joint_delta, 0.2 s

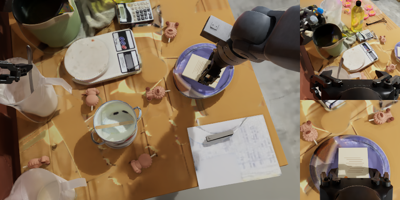R joints -118 -71 59 93 103 -23 -16, 530 -77 19, 17 27 -95, 90 -44 3, 72. L joints 50 80 -4 -118 -136 24 34, 418 332 324, 54 -15 -83, -26 -96 1, 103. Camera 141 -4 855, 34 9 -94, 2 -100 -9

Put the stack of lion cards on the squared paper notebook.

R524504503507502487488494
